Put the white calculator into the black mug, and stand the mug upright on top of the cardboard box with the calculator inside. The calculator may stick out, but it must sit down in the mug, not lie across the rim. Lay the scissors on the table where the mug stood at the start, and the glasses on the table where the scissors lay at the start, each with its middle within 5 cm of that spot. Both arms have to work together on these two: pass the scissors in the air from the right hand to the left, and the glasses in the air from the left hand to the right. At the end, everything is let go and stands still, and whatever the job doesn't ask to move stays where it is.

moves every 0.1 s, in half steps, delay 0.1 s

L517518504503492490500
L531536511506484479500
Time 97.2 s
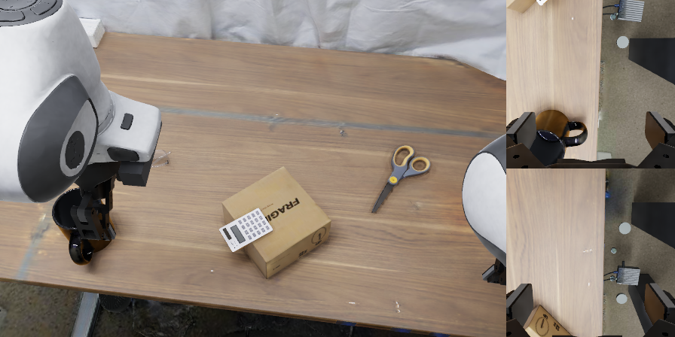C555 R579647321499600501489501401085e565563203 L453646334501600501492501400085e441563215

L554562516508472463500
L566586517509462453500
L576600518508458447500
L580606518508456445500
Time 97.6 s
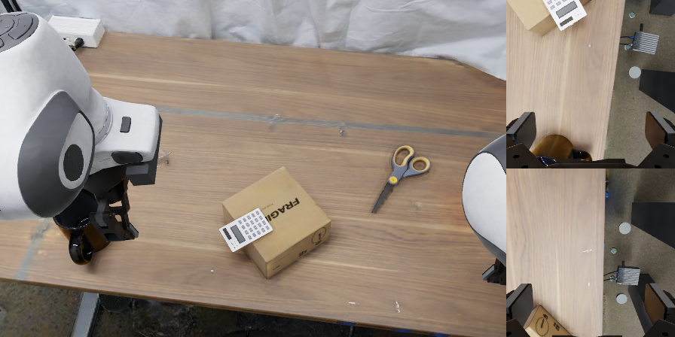C555 R579647321499600501489501401085e565563203 L460651337517598508504507400085e440563216

L582608517506456445500
L583606519506456445500
L579608520506458447500
L572610518507460449500
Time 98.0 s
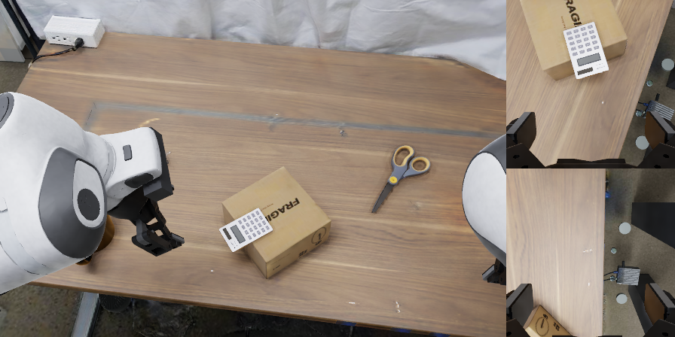C555 R579647321499600501489501401085e565563203 L472664341543588521529508405085e433561222

L558610516505462455500
L548610515504466461500
L534604514501476476500e524474666
L526596519501484488500e572474647
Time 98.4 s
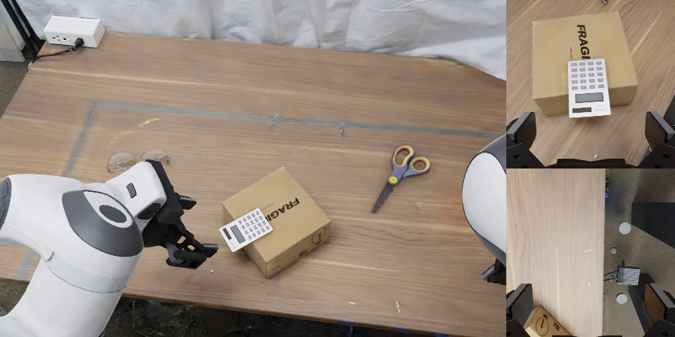C555 R579647321499600501489501401085e565563203 L482677342560573533547502412085e423559240

L517582528500488498500e598476624
L511572531498494504500
L505552530499498506500
L502534522
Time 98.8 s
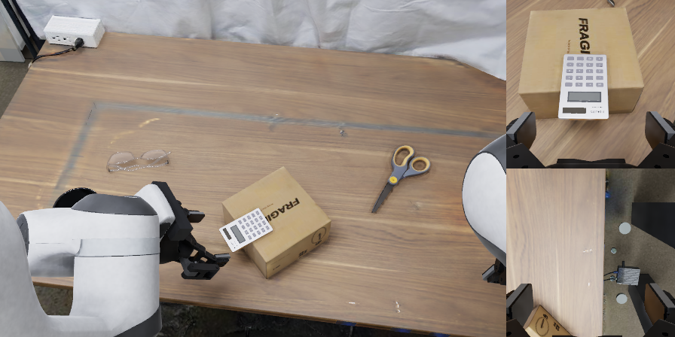C555 R579647321499600501489501401085e565563203 L485686343561570537552499415085e428556254

L501520514
L503512510
L505508506
L505508506
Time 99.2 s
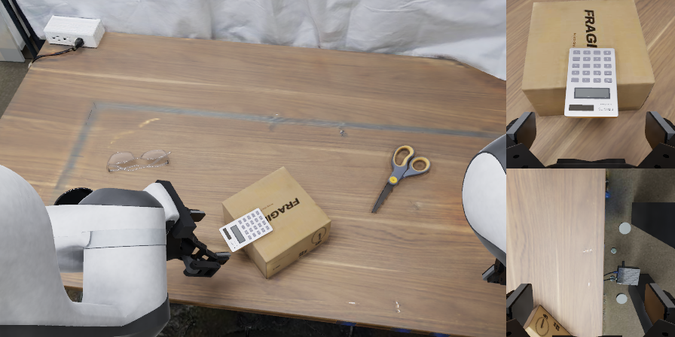C555 R579647321499600501489501401085e565563203 L484689345560571537553500415085e433556258

L504508504
L504508504
L504508504
L504508504
L504508504
L504510504
L502510504
L502508504
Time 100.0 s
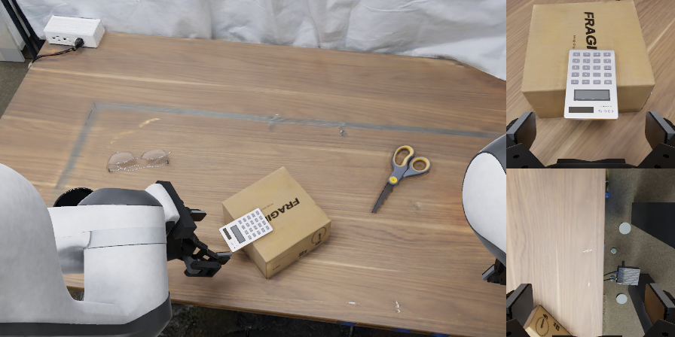C555 R579647321499600501489501401085e565563203 L485689345560570538553500415085e433556258

L500506502
L500504502
hold
hold
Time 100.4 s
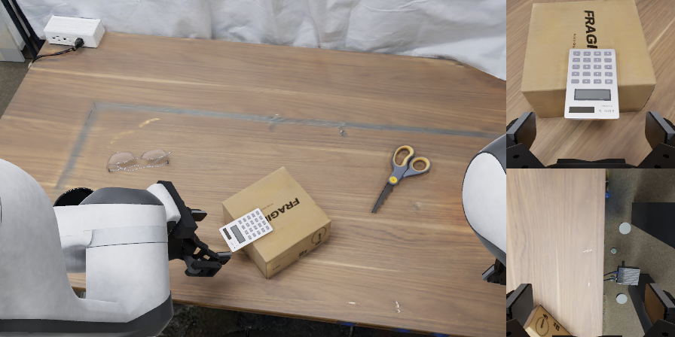C555 R579647321499600501489501401085e565563203 L485690346560571537553500415085e434556259

hold
hold
hold
hold
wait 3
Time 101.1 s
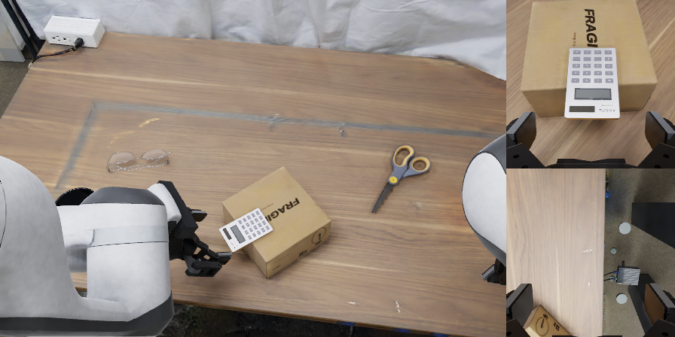C555 R579647321499600501489501401085e565563203 L485690346560571537552500415085e435556260

hold
L510514503
L519528508500502500500
L521542510
L517552512
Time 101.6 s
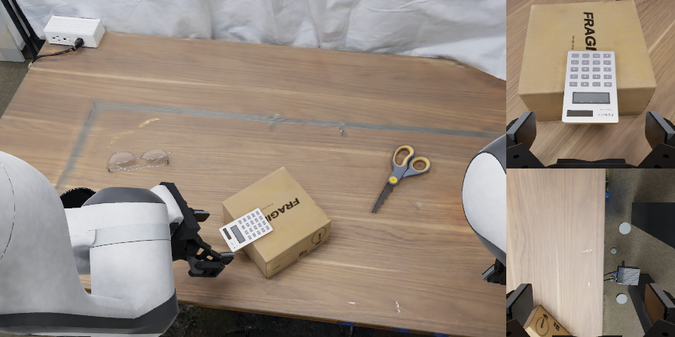C555 R579647321499600501489501401085e565563203 L487691346561570538553500415085e437556261

L511552511
L507546509
L503530506
L500516504
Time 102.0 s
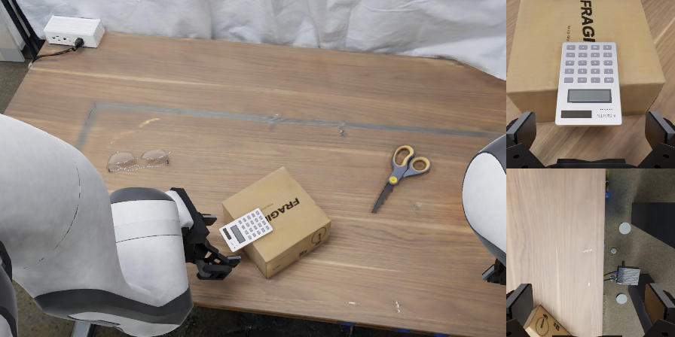C555 R579647321499600501489501401085e565563203 L489698348560571537552501414085e446556268

L500504502
hold
L502496498
L502498496
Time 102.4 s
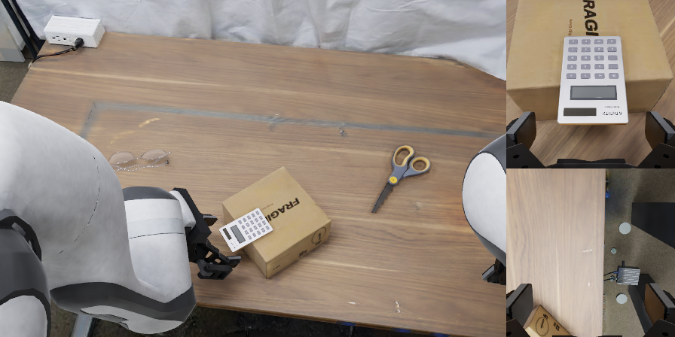C555 R579647321499600501489501401085e565563203 L489699348560571537552501414085e449557270

L500498496
L500498496
L500498496
L500498496
L500498496
L500498496
L500498496
L500498496498500498460
L500498496498500498460
L500498496498500498460
L501498494498500498460
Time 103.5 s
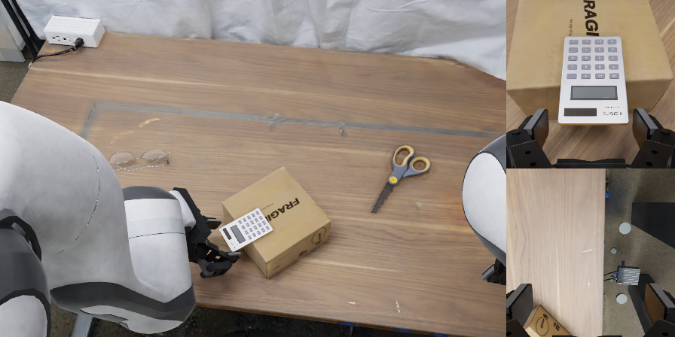C555 R579647321499600501489501401085e565563203 L489699348560571537552501414059e449557270

L501498494498500498460
L501498494498502498460
L501498494498502498460
L501498494
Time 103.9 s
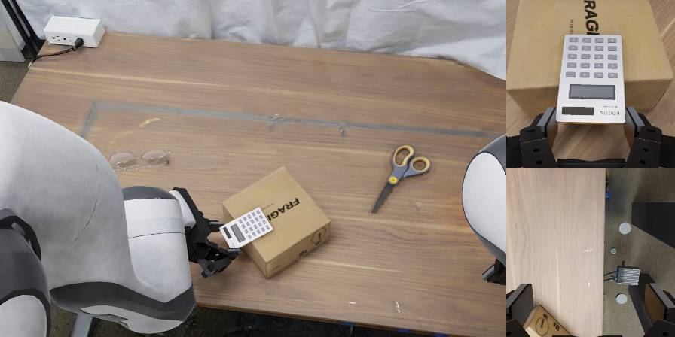C555 R579647321499600501489501401085e565563203 L489699348560571537552501414052e449557270

L501498494
L501498494
L499498494
L495480494
L492460497
L486426498495500509490
L478394500494500519490
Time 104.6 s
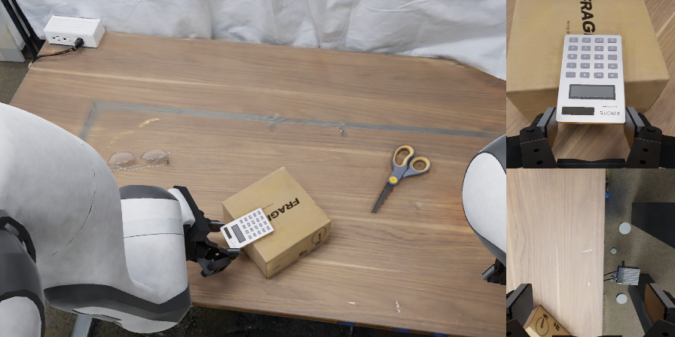C555 R579647321499600501489501401085e565563203 L488698348560572534550499413052e446556268

L462360504488502536490
L456336503485504546490
L422338504482506558490e476508297
L380340509476508575490e526510308
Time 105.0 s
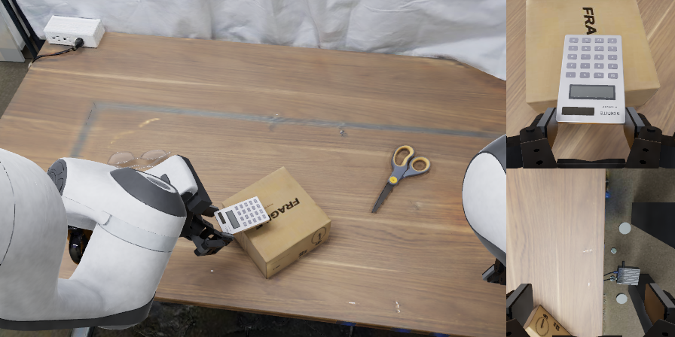C555 R579647321499600501489501401085e565563203 L487685350553580526546498411052e435555257

L333356514472508592490e560506345
L289372517465508606490e581504389
L253392527464506618490e588500442
L232410535463504623490e586494497
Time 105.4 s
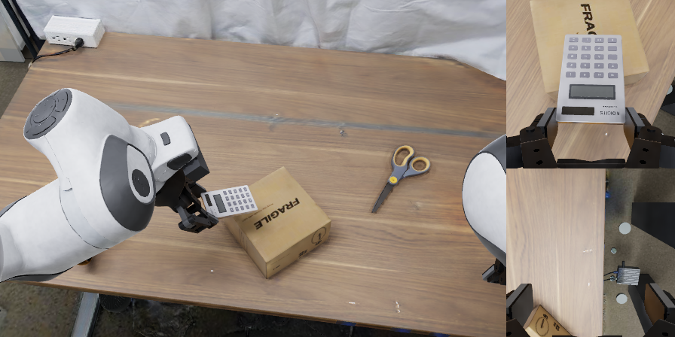C555 R579647321499600501489501401085e565563203 L478671350538591515538499407052e435556242

L231424543465504620490e575492544
L250434551465504608490e557490582
L295452558467506590490
L344476561469508572490
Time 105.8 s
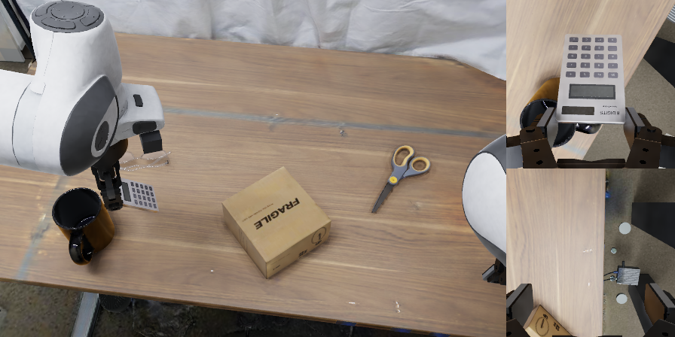C555 R579647321499600501489501401085e565563203 L439659351483598498533504406052e444555241

L380504559476508553490
L399518555480506540490
L427534546488504523490
L446542538495502513490
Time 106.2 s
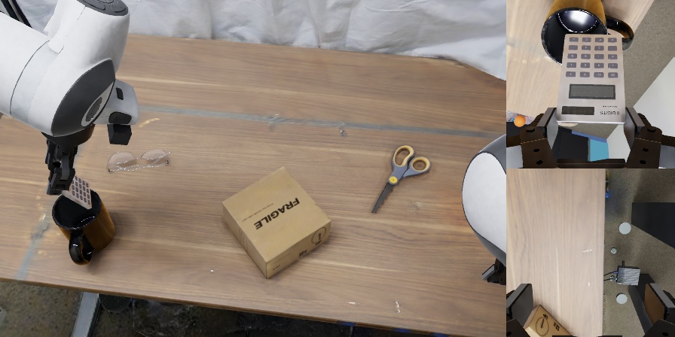C555 R579647321499600501489501401085e565563203 L418659356455588487529500404052e446555254

L473544531
L491542531
L503528530
L507518527506502499490
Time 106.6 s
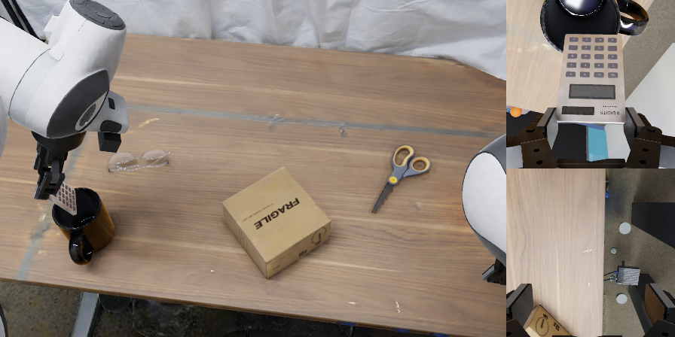C555 R579647321499600501489501401085e565563203 L412665357452586483529497404052e445555261

L507508525506502499490
L507504525508502499490
L507502525508502499490
L507502525508502499490
L507502525506502499490
L507502525506502499490
L507502525506502499490
L507502525506502499490
L507502525506502499490
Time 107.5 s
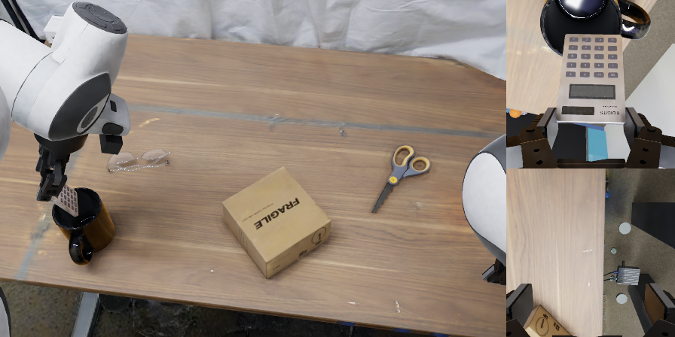C555 R579647321499600501489501401085e565563203 L412666358452586483529497404052e445555263

L506502521506502499490
L504502518
L503502510
L503502506
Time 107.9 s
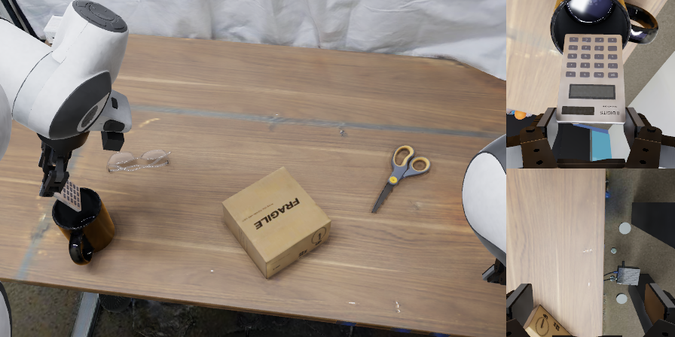C555 R579647321499600501489501401085e565563203 L413667360452587485528499404052e445555263

L503502506
L503500506
L503500506
L503500506
L502500504
L502502504
L500502504
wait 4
R501512524500490502471 L502520500
R503524548498482502471 L504540498
R506548592497466506474 L504562496
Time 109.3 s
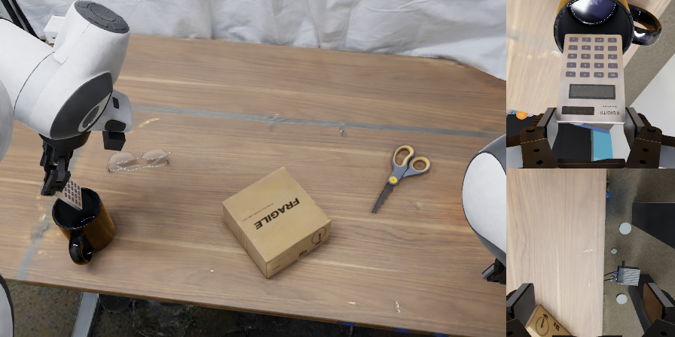C555 R579648322499600502491501400075e566563205 L413667361452587486528500404052e445556264

R508568628493454509489 L503580492
R511588662489444511500 L503582490
R512600682485440512500 L501578488
R511608694485438514500 L501566490
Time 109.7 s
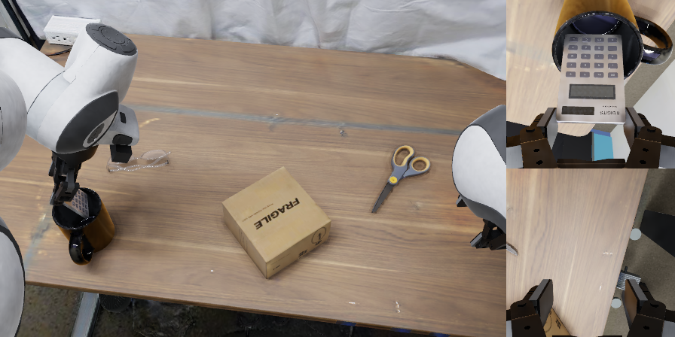C555 R580654336496600502514502401056e569558221 L413678361452587486528500404052e444557270

R511608698485436514500 L501558490
R511606698487436513500 L501546490
R511602698489436511500 L501540488
R511598694491438513500 L499532488
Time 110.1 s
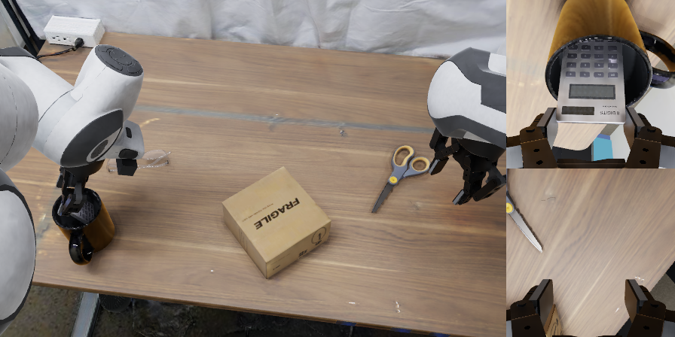C555 R582669362491599494545498411056e572557257 L414686361452587486528500404052e443558276

R508594686491438513500 L499526488
R506590670491442513500 L499516488
R505590656491444513500 L499508488
R502592631493458513500 L499502488
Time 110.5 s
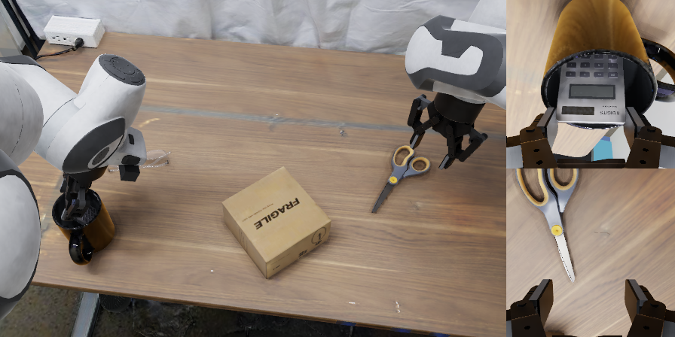C555 R583682386491599488571498429056e572569286 L414690361452587485528499404052e443559279

R498592609495468511500 L499500488
R494590573497482508500 L499500488
R491584543497490506500 L499500488
R488566517497496506500 L499500488
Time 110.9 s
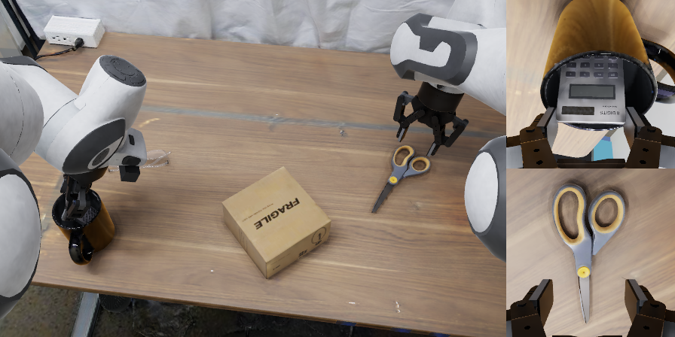C555 R583696401490598484581498441056e574583302 L414690361452586486528500404052e443559279

R489552507499498506500 L499500490
R493530507503498506500 L499500490
R495514507503500506500 L499500492
R497506506503500506500 L499500494
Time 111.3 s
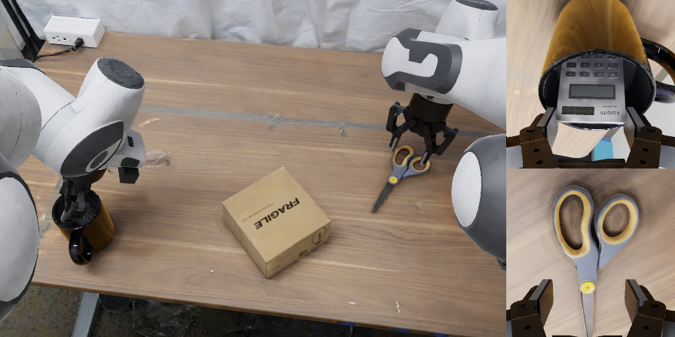C555 R582703401490598482582497442056e574588306 L413691360452587486528500404052e443559278

R497504506503500506500 L500494500
R497504506503500506500 L501492506
R495504507503500506500 L501490508
R495504507503500506500 L501490508
R495504507503500506500 L501490508
R495504507503500506500 L501490508
R497504506503500506500 L501490508
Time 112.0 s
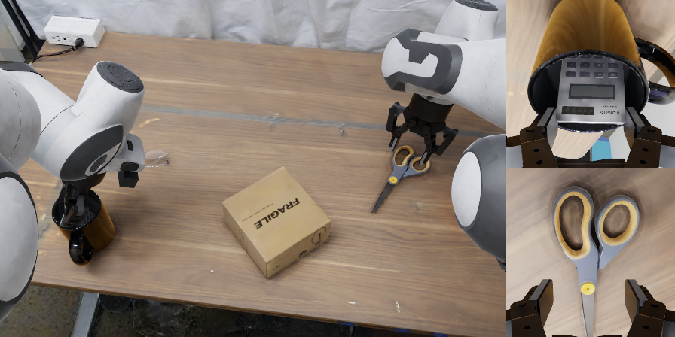C555 R582703401490598482582497442056e574588306 L413691359452587485528499404052e443559278

R496504504 L501492508
R498504504 L501494506
R498504502 L502496504
R498504502 L502498504
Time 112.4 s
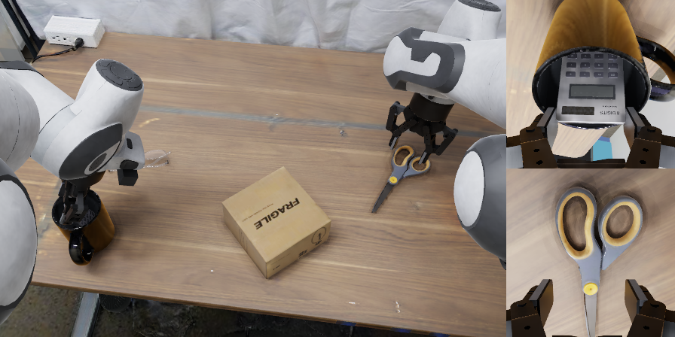C555 R582703402489598483582499442056e574588306 L413690360452587486528500404052e443559278

R498504502
R498504502
R498504502
R500504502
R500504502
hold
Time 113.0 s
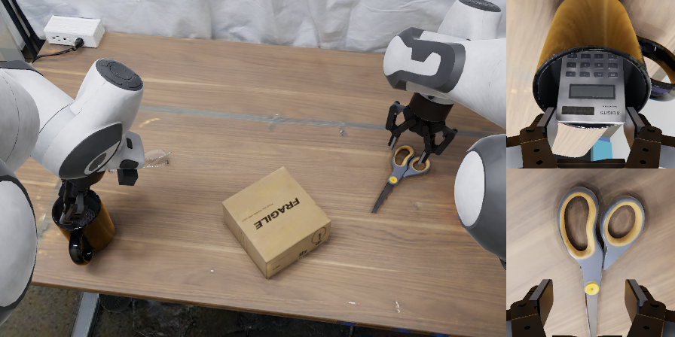C555 R582703402488598483582500442056e574588306 L413690360452587486528500404052e443559278

hold
hold
hold
hold
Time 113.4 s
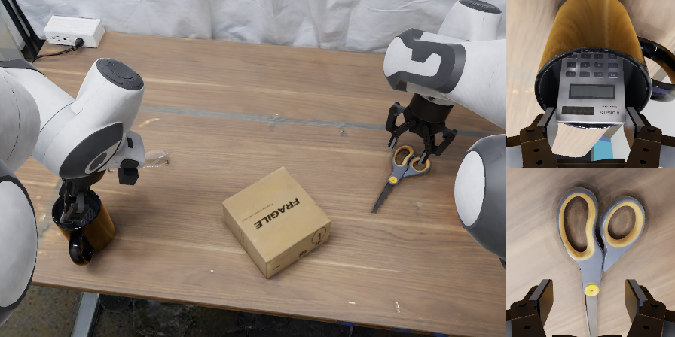C555 R582704402488598483582500442056e575589306 L414690360452587487528501404052e443559278

hold
hold
hold
hold
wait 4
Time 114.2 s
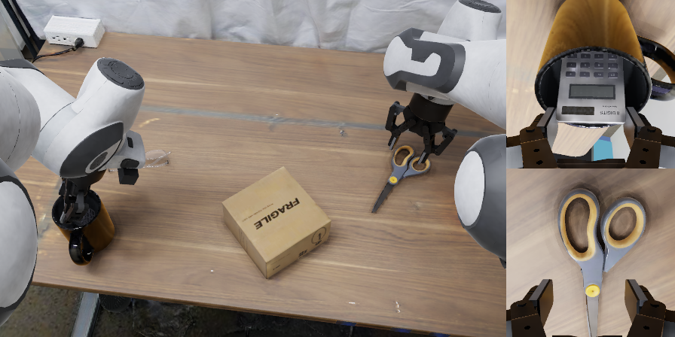C555 R582704402488598483582500442056e575589306 L413690360452587486528500404052e443559278

hold
L500504500500500500514
L500504500500500500511
L500504500500500500511
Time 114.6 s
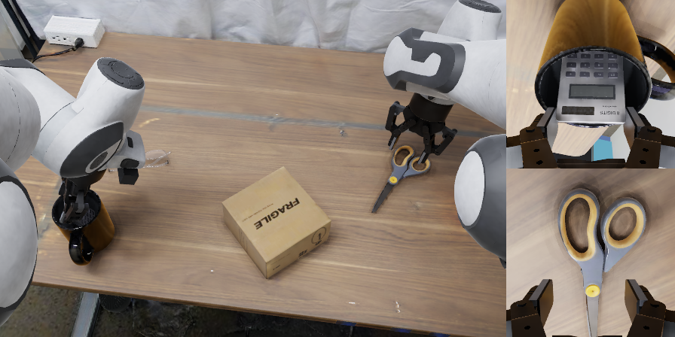C555 R582704402488598483582500442056e575589306 L413690360452587486528500404055e443559278

hold
hold
hold
hold
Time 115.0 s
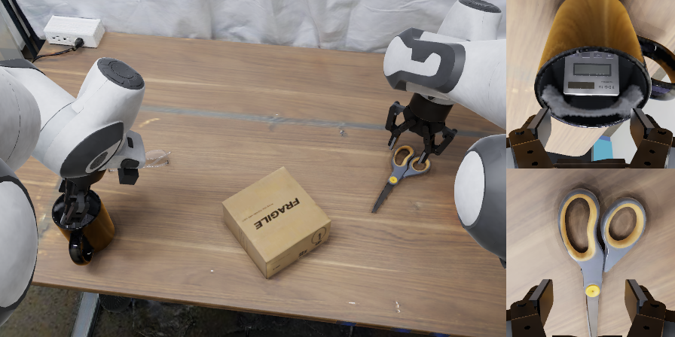C555 R582704402488598483582500442056e575589306 L413690360452586486528500404062e443559278

hold
hold
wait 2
R493516487 L501482506503500490500
R487532473 L501466508506500479500
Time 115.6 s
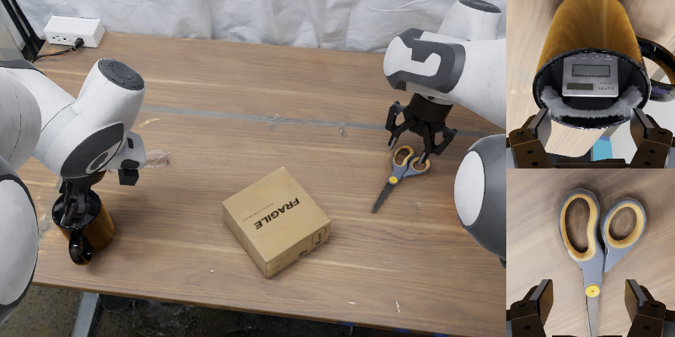C555 R582704402488598483582500442056e575589306 L413690360452587486528500404062e443559278

R482548466 L503460530512500459481
R480558462502498500500 L501456550518502444481
R483558470 L496478559523502435484
R487552475 L492502559525502435500
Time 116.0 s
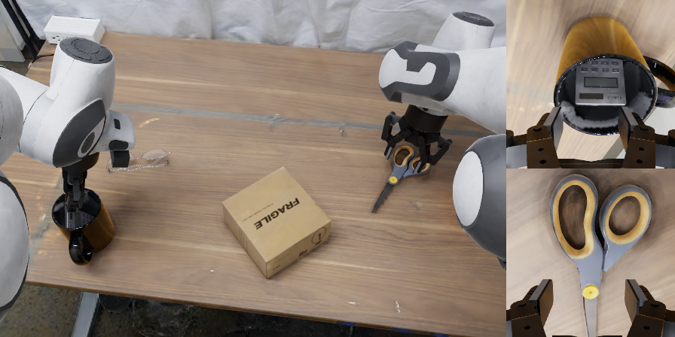C555 R580710399488598482582500442056e574589306 L416687365471595488529497404044e442558277

R490540483 L492534539521502449500
R493532489 L492558523516502464500
R495520492 L497564512510502481500
R495510494 L503560506507502489500
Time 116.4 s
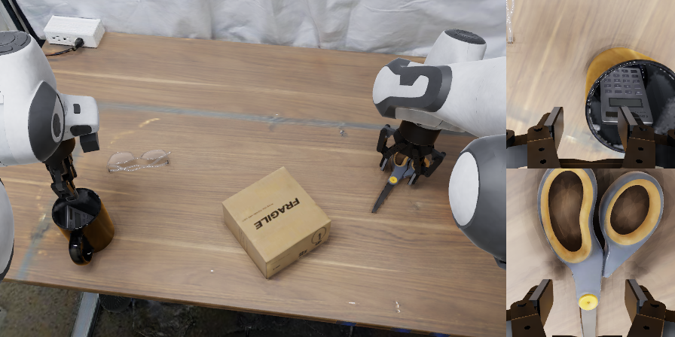C555 R579716396488598482582500443056e574591307 L414690371497600498529499404044e439559278

R496504496 L504540502504502496500
R496502496 L502518502
R496502496
R496502496 L502494504506502497500
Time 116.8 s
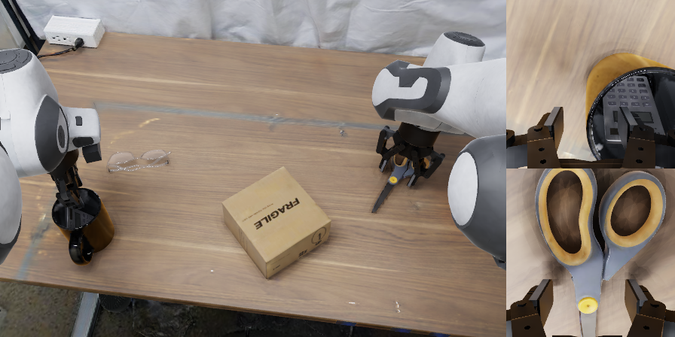C555 R579717396488598482582500442056e574591308 L414697371499600497529497404044e437561284

R496502496 L502494504506502497500
R495500494 L502494504506502497500
R497500494 L502494504506502497500
R499496494 L502494504506502497500
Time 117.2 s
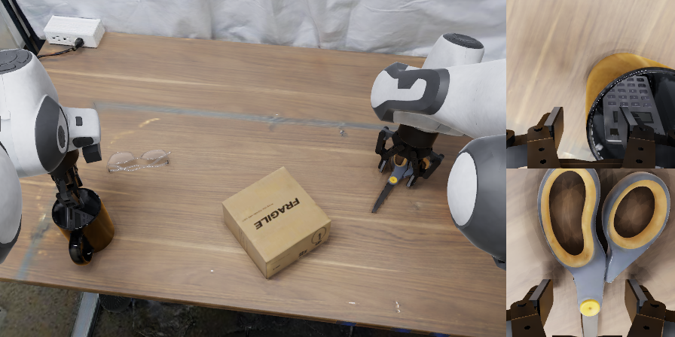C555 R579718397488598483582500443056e574591308 L415697371499600497529498404044e437561284

R500494496 L502494502
R500494496 L500494498
R500494496 L500496496
R500494496 L499496494
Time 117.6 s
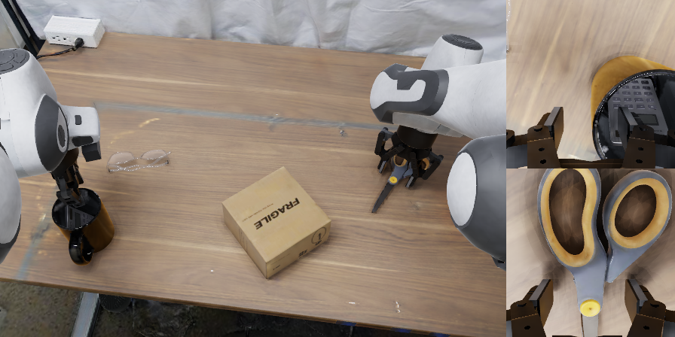C555 R578718396488598483582500443056e574591308 L415697372500600499528499404044e437561283

R500494496 L501496494
R500494496 L501496494
R500492496 L501496494
R500492496 L501496494
R500492496 L501496494
R502494496 L501496494
R502494496 L501498494
R502496496 L502498496
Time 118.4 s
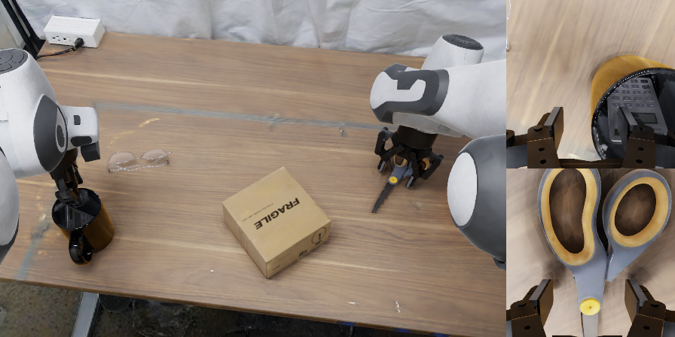C555 R578718396488598483582500443056e574591307 L415697372500600500528499404044e437561283

R502496498
R502496498
hold
hold
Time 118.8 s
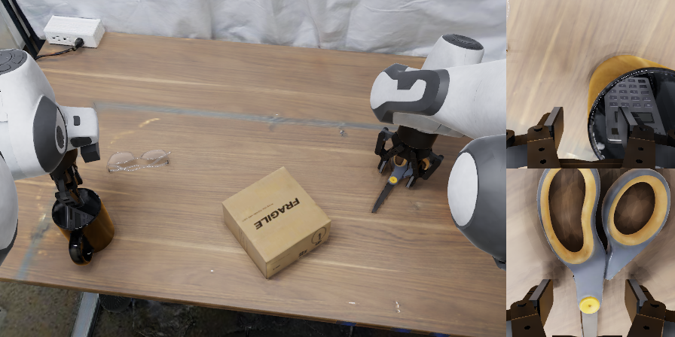C555 R578717396488598483582500443056e574590307 L415696371500600500528500404044e437561282

hold
hold
hold
hold
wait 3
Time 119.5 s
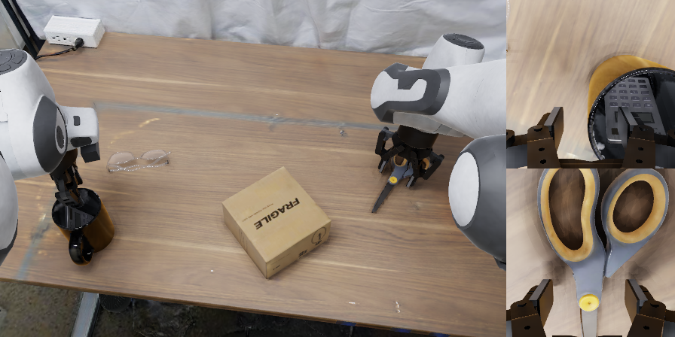C555 R578717396488598483582500443056e574590307 L415696371500600500528500404044e437561282

hold
R500502500498500500460 L500502500500500500460
R500502500498500500460 L500502500500500500460
R500502500500500500460 L500502500500500500460
R500502500500500500463 L500502500500500500475
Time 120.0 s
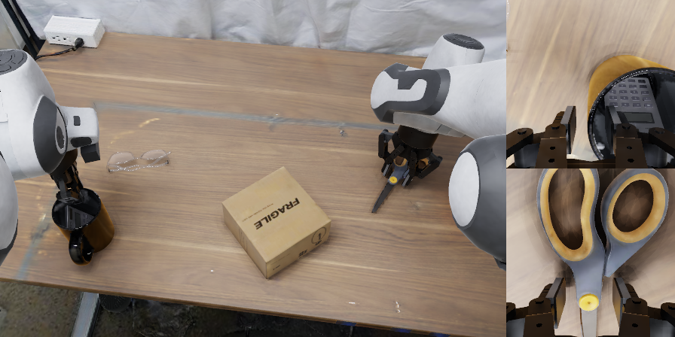C555 R578717396488598483582500443030e574590307 L415696371500600500528500404017e437561282

R500502500498500500477 L500502500500500500491
R500502502500500500477 L500502500500500500494
R500502502500500500477 L500502500500500500494
L500502500500500500494
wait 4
R500490502 L500482500
R500480502 L500464500
R500462502 L500428500
R500446500 L500392500
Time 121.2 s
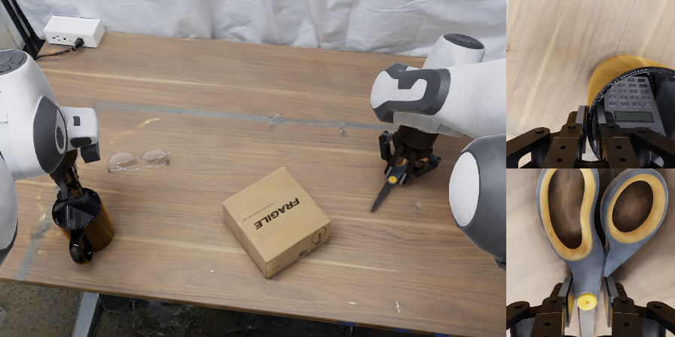C555 R578716396488598483582501443023e574589306 L415696371500600500528500404007e438560281

R500426498498506500490 L512346501
R501412494496514500490 L524312501
R499400490496528498490 L573320502
R497396486496542498490 L619344501
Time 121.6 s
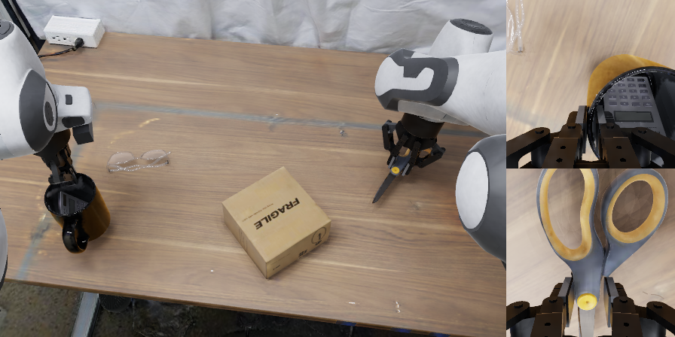C555 R578708397487598485581501441023e574586304 L416681372501600500527500404007e440558273

R491396477496548498490 L661396501
R486400467496552498490 L687438500496494502494
R479406458496552498490 L691466500496494502494
R473408451496554498490 L687480498496494502494
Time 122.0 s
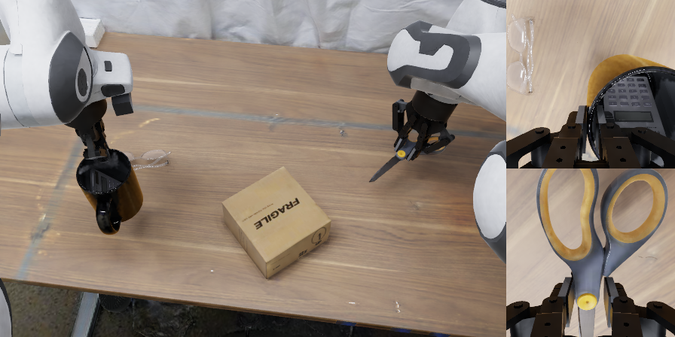C555 R578693397484598488566502425023e573579297 L439667373500600502525501403007e445555263

R466414443496554498490 L673480497496494500494
R463416436496554498490 L661478501496492500494
R460420432496552498490 L650478506496492500494
R460424430498552500490 L642476513496492502494
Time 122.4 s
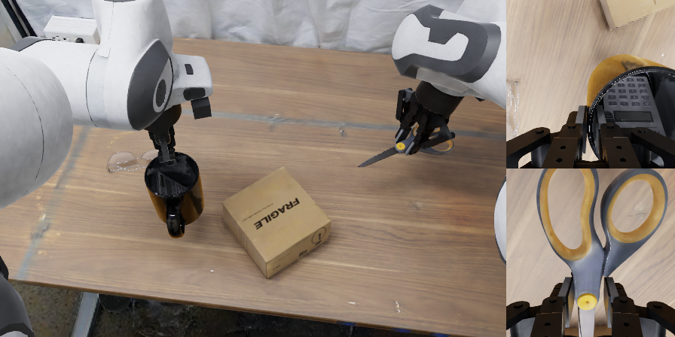C555 R573681391481598492544501410023e572570287 L466667371501600501525501403007e449555263

R463428434500552500490 L635478518496492502494
R465432437500550498490 L631478520496492502494
R468438441500548498490 L619482521496494502494
R470442447500544498490 L609484520496494502494
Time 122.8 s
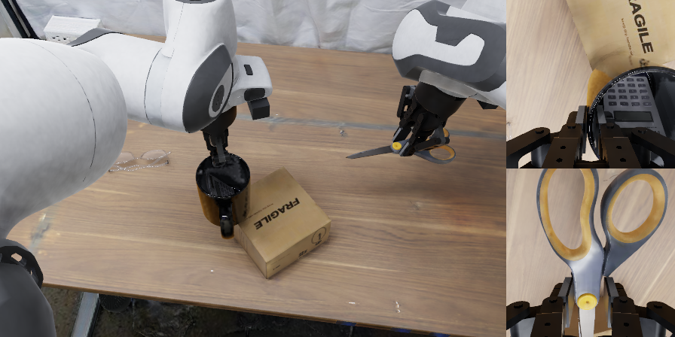C555 R568671382479598496522500402023e570563275 L487666371502600502526501403007e451556266

R473448455500540498490 L595490520496494504494
R477452458502536498490 L585496519497494506494
R482460466502532498490 L567508521497494508494
R485464469502528498490 L552516520499494508494
